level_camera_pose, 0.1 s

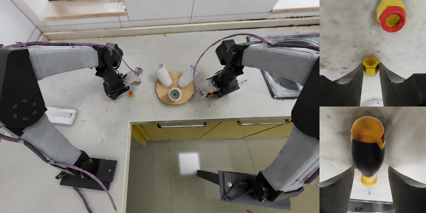R 288 539 332, 7 100 5, -40 -1 92, 52. L -248 536 303, 1 100 1, 37 1 -93, 24. Camera 555, -4 91 41, 100 5 0
R572635333507600505460499592052 L438634326501600501537501407024

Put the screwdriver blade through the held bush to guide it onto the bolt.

R573636333507600504461499592052 L442630326507600504537501407000
